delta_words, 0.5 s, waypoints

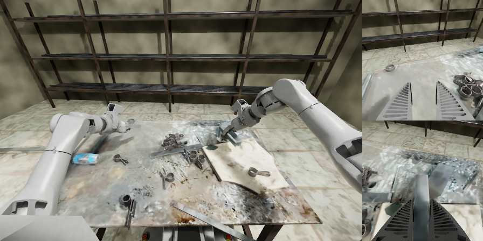R 266 481 679, -17 81 56, 96 0 29, 41. L -271 445 705, 26 53 81, 95 0 -31, 60. Base. Camera 589, 0 51 86, 100 1 0

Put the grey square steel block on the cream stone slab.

R right 68 down 39 near 46 tipaway 0 close 41 L right 0 tipaway 0 open 1 B500500500
